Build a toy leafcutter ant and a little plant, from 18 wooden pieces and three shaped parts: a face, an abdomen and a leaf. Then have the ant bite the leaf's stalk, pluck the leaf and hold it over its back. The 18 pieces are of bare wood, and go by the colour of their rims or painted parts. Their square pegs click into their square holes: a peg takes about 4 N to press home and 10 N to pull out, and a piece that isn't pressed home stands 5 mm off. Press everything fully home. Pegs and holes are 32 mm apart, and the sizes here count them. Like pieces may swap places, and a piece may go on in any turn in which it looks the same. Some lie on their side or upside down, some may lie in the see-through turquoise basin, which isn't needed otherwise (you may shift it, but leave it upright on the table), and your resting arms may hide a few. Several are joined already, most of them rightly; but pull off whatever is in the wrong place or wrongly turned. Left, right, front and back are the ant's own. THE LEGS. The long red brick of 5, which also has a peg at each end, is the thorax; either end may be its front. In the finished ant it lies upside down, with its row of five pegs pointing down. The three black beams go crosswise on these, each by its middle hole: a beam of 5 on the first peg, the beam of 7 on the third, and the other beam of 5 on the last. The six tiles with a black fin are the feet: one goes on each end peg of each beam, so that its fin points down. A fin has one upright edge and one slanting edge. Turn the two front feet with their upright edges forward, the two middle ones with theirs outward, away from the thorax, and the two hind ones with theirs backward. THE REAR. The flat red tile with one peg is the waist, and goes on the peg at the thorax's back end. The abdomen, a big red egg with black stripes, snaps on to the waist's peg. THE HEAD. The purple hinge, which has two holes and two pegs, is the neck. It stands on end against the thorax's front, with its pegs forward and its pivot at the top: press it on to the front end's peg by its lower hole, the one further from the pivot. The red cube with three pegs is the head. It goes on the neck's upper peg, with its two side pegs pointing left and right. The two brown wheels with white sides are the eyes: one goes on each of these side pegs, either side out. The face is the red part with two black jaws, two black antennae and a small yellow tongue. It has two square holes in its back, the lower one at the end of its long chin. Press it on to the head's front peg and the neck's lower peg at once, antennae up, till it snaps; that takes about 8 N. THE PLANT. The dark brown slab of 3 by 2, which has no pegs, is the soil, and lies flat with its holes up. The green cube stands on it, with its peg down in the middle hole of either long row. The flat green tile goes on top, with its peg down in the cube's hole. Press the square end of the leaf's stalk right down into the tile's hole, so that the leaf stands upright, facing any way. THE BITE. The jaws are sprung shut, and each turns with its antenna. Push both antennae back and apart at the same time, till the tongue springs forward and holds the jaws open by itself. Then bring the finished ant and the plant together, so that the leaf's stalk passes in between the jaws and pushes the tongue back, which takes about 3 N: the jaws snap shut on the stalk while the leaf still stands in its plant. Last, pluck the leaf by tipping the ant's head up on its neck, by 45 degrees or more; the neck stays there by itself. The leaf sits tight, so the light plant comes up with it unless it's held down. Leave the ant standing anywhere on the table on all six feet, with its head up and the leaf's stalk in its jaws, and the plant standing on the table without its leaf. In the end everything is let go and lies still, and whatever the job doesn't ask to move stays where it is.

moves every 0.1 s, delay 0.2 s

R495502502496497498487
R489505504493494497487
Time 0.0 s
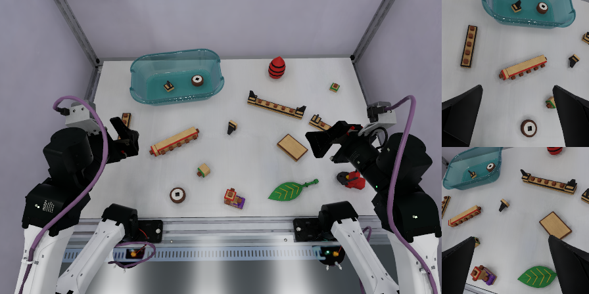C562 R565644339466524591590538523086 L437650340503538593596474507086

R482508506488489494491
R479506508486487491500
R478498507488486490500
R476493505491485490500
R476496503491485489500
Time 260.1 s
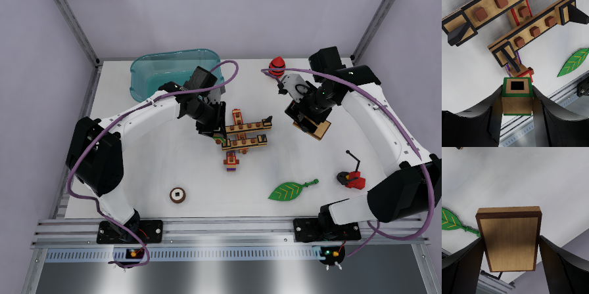C562 R568668363484593534555480581063 L503688363551584518585453478031

R510463475507492495490 L515481521497493484490
R511457471508491494490 L515484523495491483490
R512451468510488493490 L513484527495490482490
R512451466511486492490 L513484528495490480490
R511460468509487491490 L513483526496491481490
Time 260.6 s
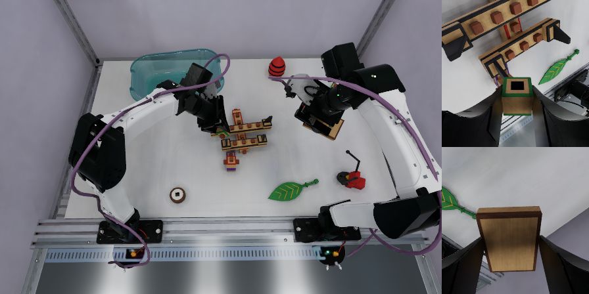C562 R572654354485591540544470585063 L506688369559578520580440494031

R504472478506485488490 L511484528495491480490
R498481489504482486490 L510486528493490478490
R489493501502480483490 L507487530491490477490
R484500510502480482490 L504487531490489476490
R478502516504480482490 L504472515492492478490
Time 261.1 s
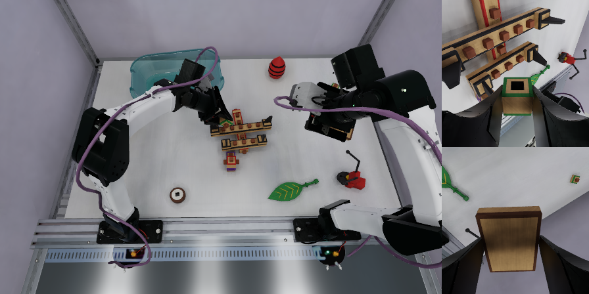C562 R571646347487590542523462590063 L508687378569569523569428510031

R475500518506480483490 L504458497494494480490
R484496515507487488490 L504458490497498485490
R481494516509487489490 L504459491501501488490
R477493517510486489490 L504462497505502490490
R467493517512482488490 L504472499505503492490
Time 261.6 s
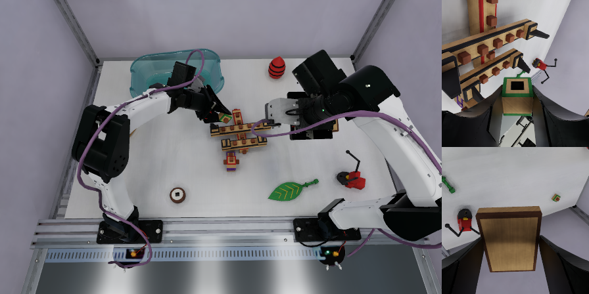C562 R562649350494592539493461592063 L508684380575561524555421526031

R460494516512480488490 L503475499505503493490
R459493514513480488490 L502476499505503494490
R459492512514481488490 L502477499505503494490
R457493511515481488490 L502477499505503494490
R455493511516481489490 L502477499505503494490
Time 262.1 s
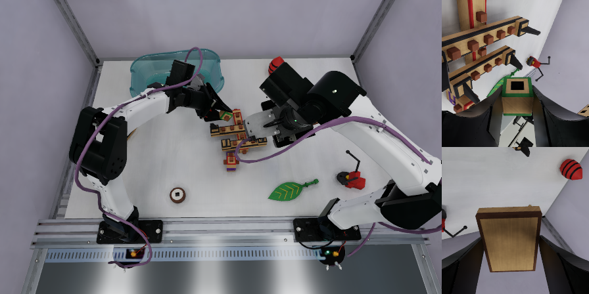C562 R546651351497589546459457580063 L508683380576560524554420526031

R469492511513487493490 L502477499505503494490
R470497513513488494490 L502477499505503494490
R469502515513488494490 L501478499505502495490
R470504514513489494490 L501482500504502496490
R465511516512487493490 L500488501503501498490
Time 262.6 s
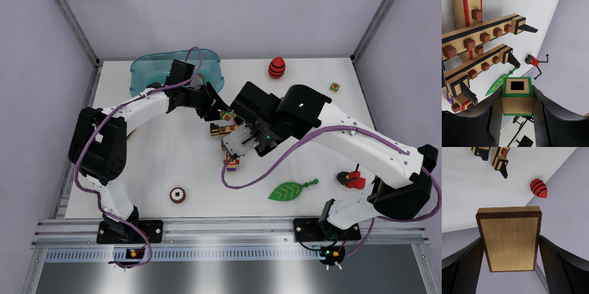C562 R534652353495584554441454567063 L509680379579557524552418524031

R465514520513487494490 L499496502
R466515522513487494490 L499498503
R464518524514487494490 L499498503
R464518524514487495490 L499498503
R467517523514488495490 L499498503
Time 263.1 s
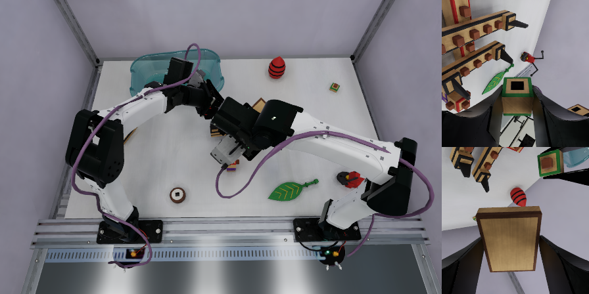C562 R523661357494580559426457551063 L509678379580555524551417522031

R474510519512490497490 L499498503
R477505516512491498490 L499498503
R481503514511493499490 L499498503
R484504512511494498490 L499498503
R486504510509495498490 L500498502
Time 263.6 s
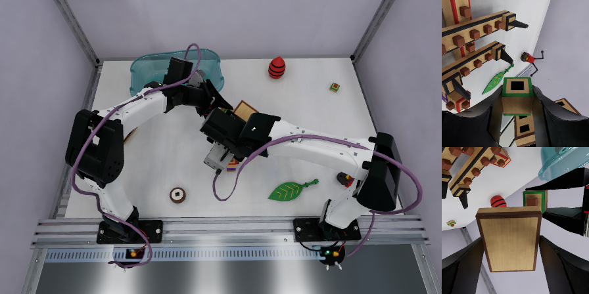C562 R514670362490575565417458536063 L509678379580555525551417522031

R488503509509496498490 L501498501
R489500508508497499490 L501498501
R491500508508497499490 L501498501
R492500507507497499490 L501498501
R492501507507497499490 L501498501
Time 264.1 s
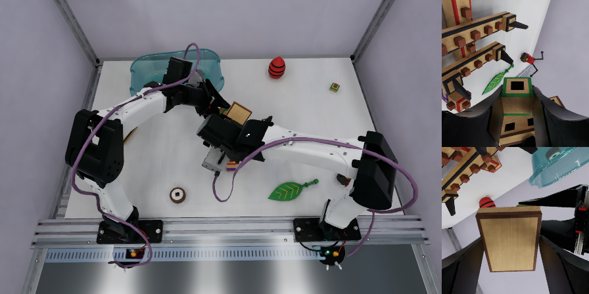C562 R511673364489573567414459530063 L508678379580555525550417523031

R494499506506499499490 L501498501
R495497505506500500490 L501498501
R497495504505500500490
R498494504505501501490
R499494503505501501490
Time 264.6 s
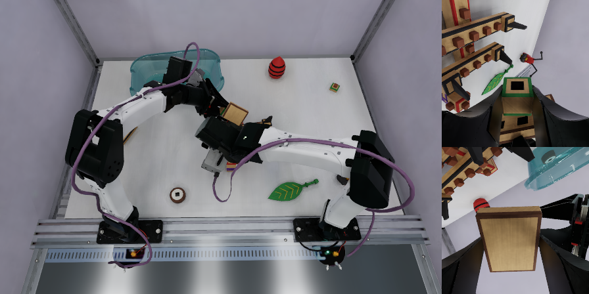C562 R509675365488572568412460526063 L509677380580555525550416522031

R499494503505501501490 L500502499
R500495503505501501490 L500502499
R500494503504501501490
R500494503504501501490
R500493503504501501490
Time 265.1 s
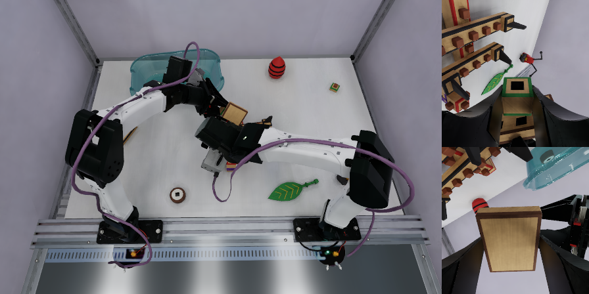C562 R509676365487572569412460526063 L509677380580555525550416522031

R499493503504501501490
R500493503504501501490
R500493503504501501490
R500493503504501501490
R500493503504501501490
R500493503504501501490
R500494502504501501490
R500495502503501501490
R500496501
R500497500
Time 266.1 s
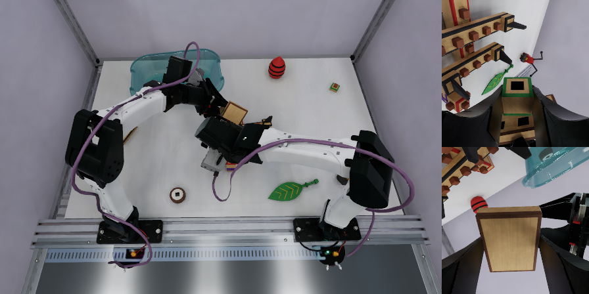C562 R509675365488570570412459525063 L509677380580555525550416522031

R500497500
R500497500
R500497500
R500497500
R500497500
R500497500
R500498499
R500498499
R500498499
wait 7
L500498498
L499496495
L499495494
L498494494
L498493494499499499490
L498493494
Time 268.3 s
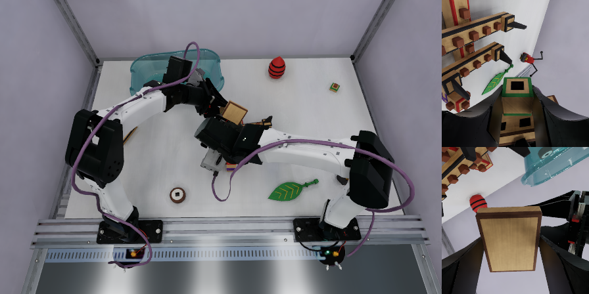C562 R509674365488569571412459525063 L509677379580555525551417522031

L498492494
L498492494
L498492494
L498493494
L498493494
L498494495
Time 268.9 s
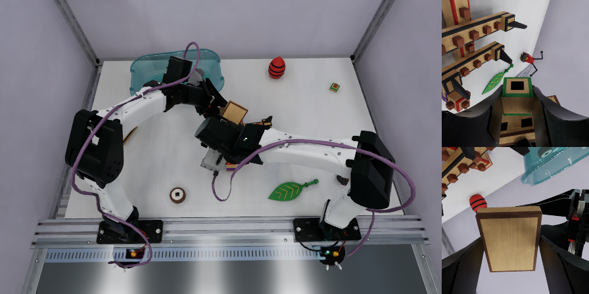C562 R509674365487569571412459525063 L508677379580555525551417522031

L498497496
L499499496
L499499496
L499499496
L498499496
L499499496
L499498496
L499498497
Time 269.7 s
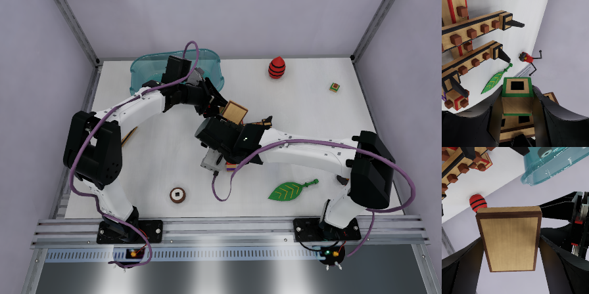C562 R509674365487569571412459525063 L508676379580554525550416521031

L499498497
L499498497
L499498497
L499498497
L499498497
L499499498
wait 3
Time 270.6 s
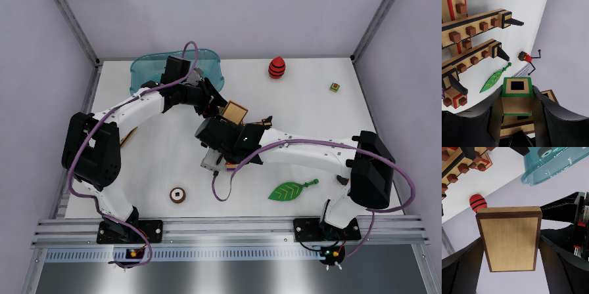C562 R509674365487569571412459525063 L508675378580554526550416522031

L501500496498501501490
L502498493
R500501501 L503496492497502500490
R501502501500501499490 L505493491498503499490
R502505501499501498490 L505489493499503498490
R503507501498501498490 L506486494500503497490
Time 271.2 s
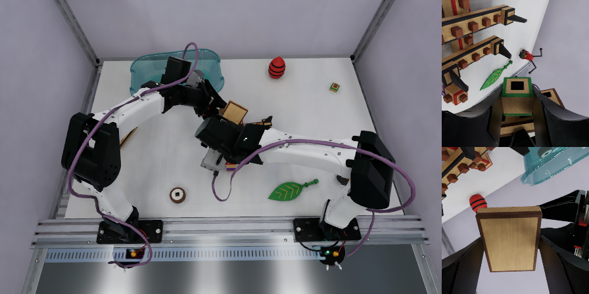C562 R509674365487569571412459525063 L508675377580556524551417524031

R505511499497501497490 L506481496501503496490
R506515498496500495490 L506477498502503495490
R507519495494500494490 L506472501504503494490
R508523493492500493490 L505468503505503493490
R508524492492499493490 L505466505506502493490
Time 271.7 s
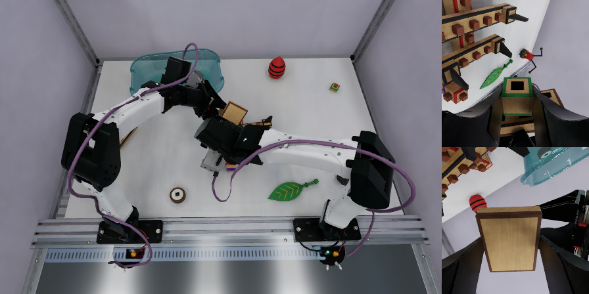C562 R509674365487569571412459524063 L508676376580556523551418526031

R509525493491499493490 L505465506507502493490
R508525493492499493490 L506467506507502493490
R508524493491500493490 L506467506507502493490
R508524493491500493490 L506467505506503493490
R508524494491500493490 L506467505505503493490
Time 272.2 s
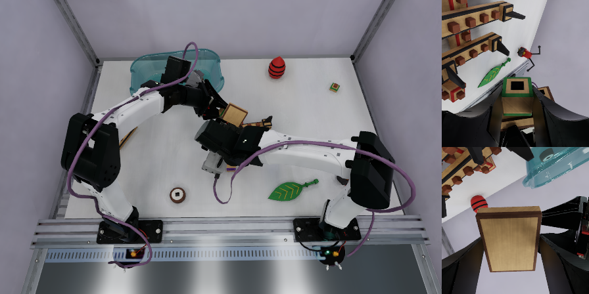C562 R509675364488570570411461524063 L508674376580555523550417525031

R508524494492500493490 L507469502500505493490
R508523495492500494490 L507472501495506492490
R508521496492500494490 L508474499490507491490
R508522496492500494490 L509478496486509490490
R507520497492500495490 L509482493483510490490
R506518499493500496490 L509483490481510490490
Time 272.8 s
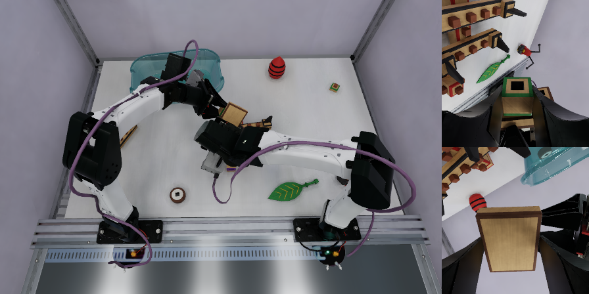C562 R509674364488569572412460524063 L508674376580557517550420531031

R506516500494501496490 L509484487480510491490
R505513502495501497490 L508484484480510491490
R506512505496502498490 L509481478480511490490
R506512507497502498490 L509478472480511489490
R506512507497502498490 L509477473484511489490
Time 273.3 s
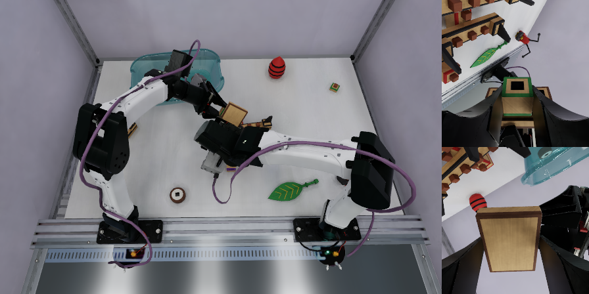C562 R509674364488569572412460524063 L508675375582557503550425543031

R508513508497503497490 L510474471485511489490
R509515508496503496490 L511472470486512488490
R510516509496503496490 L511470468486513487490
R511516510496504496490 L512469465485513487490
R511517510496504496490 L512467463485514486490
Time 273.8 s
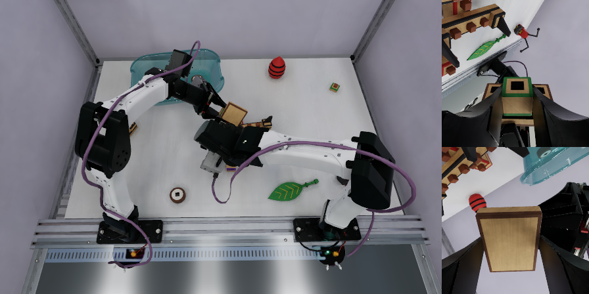C562 R508674364487568572412459524063 L508674374583556500550427546031

R512518511496504495490 L513466461484514485490
R513518511496504495490 L513465460484515485490
R513519511496504495490 L513465460486514485490
R514519511496504495490 L513464459488515485490
R513519511496504495490 L513464459488515485490
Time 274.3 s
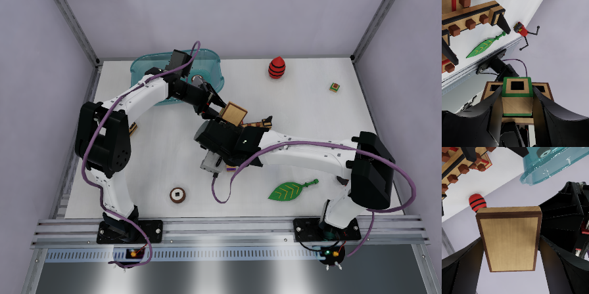C562 R508674364487568572412458524063 L508674373583556499549427547031

R513519511496504494490 L513464460488515485490
R513520511496504494490 L512465460488514486490
R513519511496504494490 L512465460487514486490
R513520511496504494490 L512465460487514486490
R513519511496504494490 L512465460487514486490
R513519511496504494490 L512465460487514486490
R513519511496504494490 L512465460487514486490
R513520511496504494490 L512465460487514486490
R513520511496504494490 L512465461487514486490
R507509506498502497490 L509474470490510489490
R500500501500501500490 L506482479493507493490
R500500501 L506483480494507493490
R499498501500501500490 L504489486495505496490
R498496500500500501490 L502495492497503498490
R497494500 L501499496499501499490
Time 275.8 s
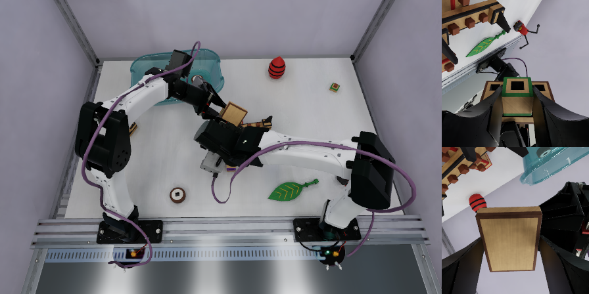C562 R508674364487568572412458524063 L508674372583555498549427547031

R497494500 L501500498499501500490
R498494501 L500503501500499501490
R498494501501500502490 L499505504501499502490
R498493501 L498506506502498502490
R498493501 L497508509502497503490
R498493501 L497510511503497504490
R498493501 L497511512503496504490
R498493501 L497512513504496505490
R498493501 L496512514504496505490
R498493501 L496512514504496505490
R498493501 L496512513504496505490
R498493501 L496512513504496505490
R498494501 L496512514504496505490
R498494501 L496512514504496505490
R498494501 L497512513504496505490
R498494501 L497512513504496505490
R498494501 L497512514504496505490
R498494501 L496512514504496505490
R498494501 L496513514504496505490
R498495501 L496513514504496505490
R498495501 L496513514504496505490
R498496501 L496514514504496505490
R498496501 L496514514504496505490
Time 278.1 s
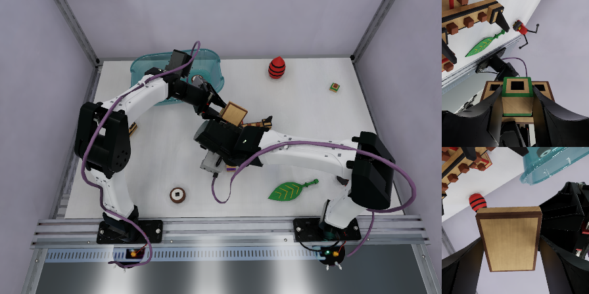C562 R508673364488568572412458524063 L508673373584555499549426547031

R498495501 L497513513503496505490
R498496501 L497513513503496505490
R498496501 L497513513503496505490
R498496501 L496513513503496505490
R498496501 L497513513503496505490
R498496501 L497512513503496505490
R498496501 L497512513503496505490
R498496501 L497513513503496505490
R498496501 L497513513503496505490
R502503504499502499490 L500503501500500501490
R507511506498503497490 L503494488497503498490
R508515507497504496490 L504490483495505496490
R507516506497503496490 L506485475494507494490
R507517506497503496490 L506480470492508492490
R508518506497503496490 L507477464490510491490
R508519506497503496490 L508474460489512490490
R508519506497503496490 L509471457488513489490
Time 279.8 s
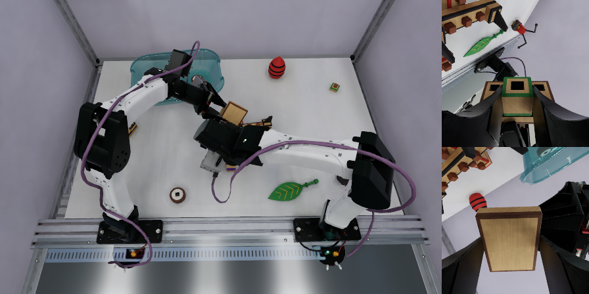C562 R508673364488569572412459524063 L509673372584554499548426547031

R508519506497503496490 L509471457488513489490
R508519506497503496490 L510468455486515487490
R508519506497503496490 L510466453484517485490
R508519506497504496490 L510464452483519484490
R508520506497504496490 L510465452487514487490
R508520507497504496490 L510467451491510490490
R509520507497503495490 L511466452493513487490
R509520508497504496490 L511465454494518484490
R510521510497504496490 L512466456487516487490
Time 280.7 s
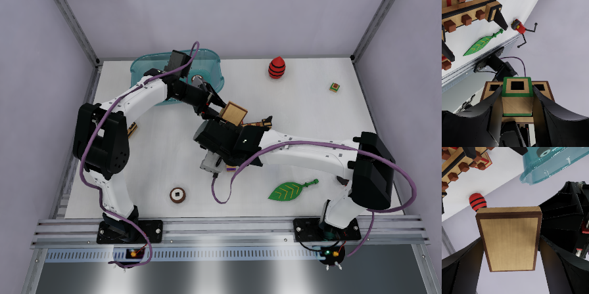C562 R508673363487569571412459524063 L508673371584554500547426548031

R510522511497505496490 L512469455479514490490
R510522511497505496490 L513468456483515488490
R510522511497505496490 L513468456487517487490
R510524511497505495490 L513470456487517487490
R510524511497505495490 L513469457487517487490
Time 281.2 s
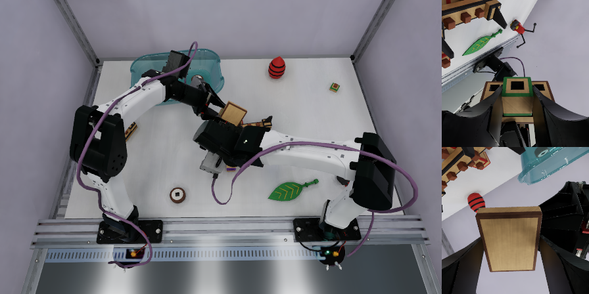C562 R508672363487569572412459523063 L508672371584554501547426547031

R510524511497505495490 L513469456487517487490
R510524511497505495490 L513469456487516487490
R510524511497505495490 L513470456487516487490
R510524511497505495490 L513470456487517487490
R510524511497505495490 L513470456487517487490
R510524511497505495490 L513470456487516487490
R510524511497505495490 L513470456487516487490
R510524511497505495490 L513470457487516487490
R505512506498503498490 L510478467490512490490
R500501501500501500490 L507485477493509493490
R500500501 L507485478493508493490
R499498501500500501490 L504492484495506496490
R497497501 L502497491497503499490
R496496500501500502490 L500501497499501501490
R496496500 L500502498500500501490
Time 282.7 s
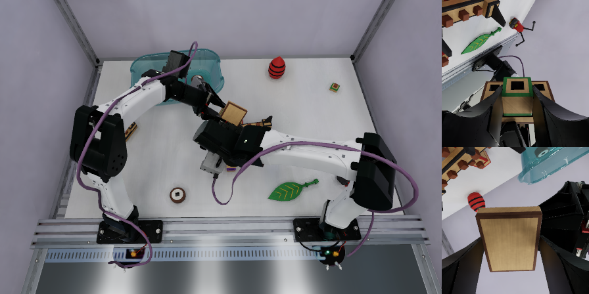C562 R508671362487569571412459523063 L508671371585553500546425548031

R497497502 L499505502501499502490
R497496502 L498508504502498503490
R497497502 L497510507502498504490
R497497502501501503490 L498511508503497505490
R497497502501501503490 L497513510503497505490
R497497502501500503490 L497514512504496506490
R497497502501500503490 L496515513504496506490
R497497502501500503490 L496515514504496506490
R497497502501500503490 L496515514504496506490
R497497502501501503490 L496515514504496506490
R497497502501500503490 L496515514504496506490
R497497502501500503490 L496515514504496506490
R497497502 L496515514504496506490
R497497502 L496515513504496506490
R497497501501500503490 L496515513504496506490
R497497501 L496515513504496506490
R497497501 L496515513504496506490
R497497501 L496515513504496506490
R498498501501501501490 L498508506502498503490
R500499501500501500490 L500501500500500500490
L500501500500500500522
L500502500500500500522
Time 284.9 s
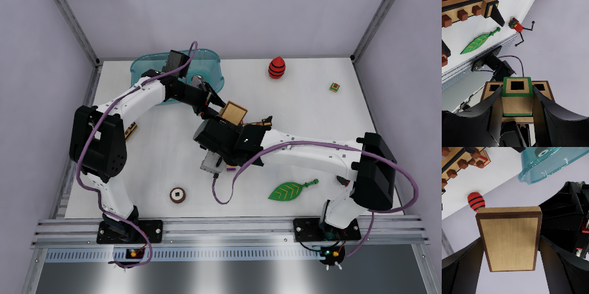C562 R508671363487569571412459523063 L508671371585553500546425548031

L499503501500500501519
R505512498497501494490 L500502499
R507518498497501492490 L499503497
R507518498497501492490 L499503497
R507518498497501492490 L499503497
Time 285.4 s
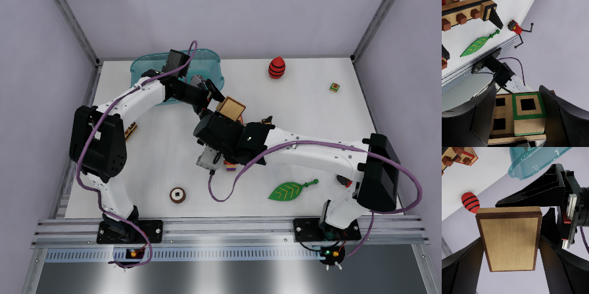C562 R506666363481566573415452522063 L508671372585553502546424547052

R506515493495498496490 L499503497
R506511488494496500490 L499503497
R505507481493492505490 L499503497
R505503474492488510490 L499502498
R504501470493486515490 L499502498
R502499469494484518490
R499509473495485515490 L491490498502500500500
R493524474494484511490 L482477497504501498500
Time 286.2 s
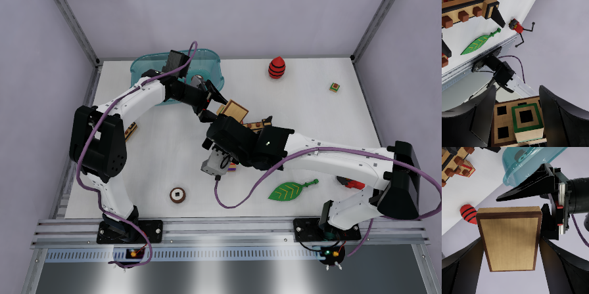C562 R508661356463564568423438516063 L508671371584554501547426548052

R488539476493483506490 L474464496506501497500
R487542480493485500490 L478462497507501496500
R488545477493484501490 L476460491504503496500
R488543473494482505490 L474462484499506496500
R491541474494484504490 L477469484497506496500
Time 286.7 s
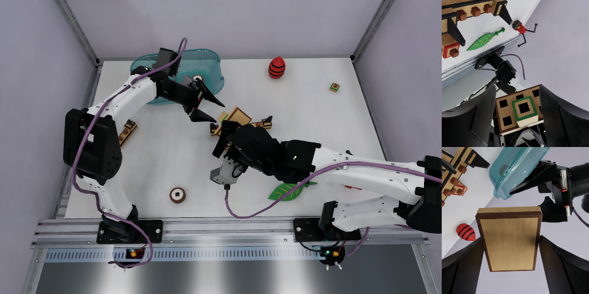C562 R508665350445558560433426510063 L499667370583556502548428549052

R492533480495487501490 L481479478491508496500
R490521487497490499490 L488488472485510496500
R491519490497492497490 L493493469479511495500
R495523490497493495490 L495497473475510494500
R496525490496493494490 L496498478476508494500
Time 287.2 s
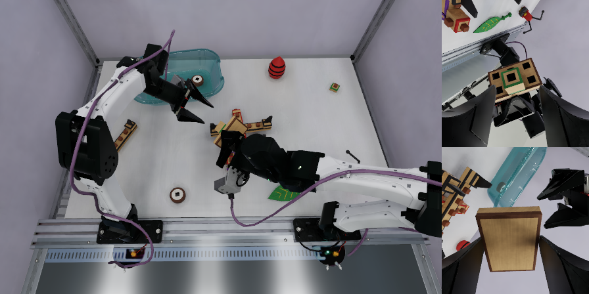C562 R507667346436554555439421506063 L492664364581557490552434554052

R497526491496493494490 L498493483479506494500
R497526491496493493490 L499487486483504493500
R498526491497494493490 L500485489484503492500
R498526492497494493490 L504488491486502492500
R498526492497494493490 L507491494488500493500
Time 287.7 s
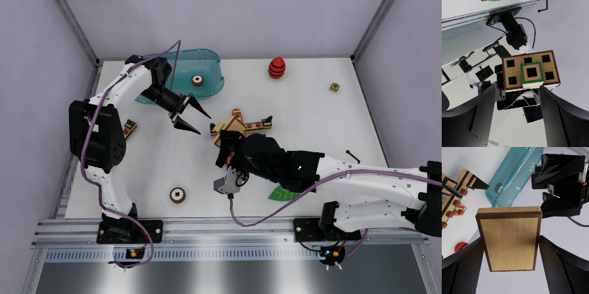C562 R507667346436554555439421506063 L490667356580552469557450565052

R498526491496494493490 L510492496491500493500
R498526491496494493490 L511493496492499493500
R498526491496494493490 L511495495491499494500
R498527491496494493490 L513498494490499494500
R498527491496494493490 L513500494490499495500
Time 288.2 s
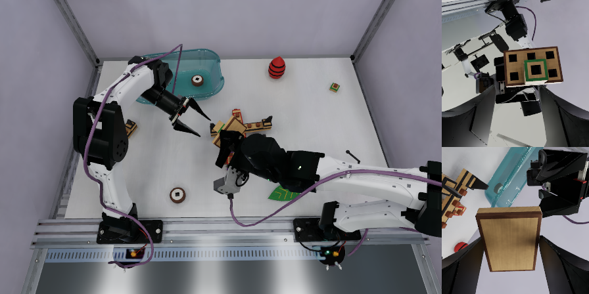C562 R507667346436554555439421506063 L491667355581548466557453568052

R499525492497495493490 L511499496491499495500
R499524493497495494490 L509498499492498495500
R499523494497495494490 L507496501493498495500
R499523494497496494490 L507496501493498496500
R499521494497496494490 L507496501493498496500
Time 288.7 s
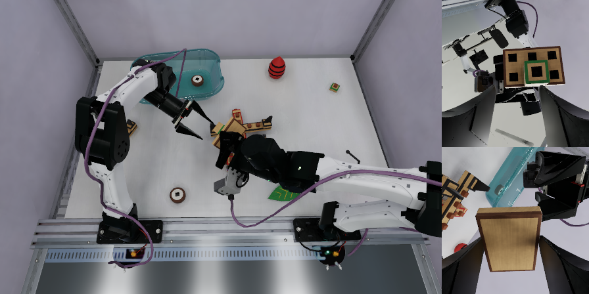C562 R507668345435554553438422505063 L492668353581546464557454568052

R500521495497496494490 L507496501494498496500
R500521495497496494490 L507495501494498496500
R500521495497496494490 L507495501494498496500
R500521495497497494490 L507495500494498496500
R500521495497497494490 L507495500494498496500
R500521495497497494490 L506495500494498496500
R500521495497497494490 L506495500494498495500
R500521495497496494490 L507495500494498495500
R500521495497496494490 L506495500494498496500
R500521495497496494490 L506496500494498496500
R500521495497497494490 L506496500494498496500
R500521495497497494490 L506496500494498496500
R500520495498497495490 L506496500494498496500
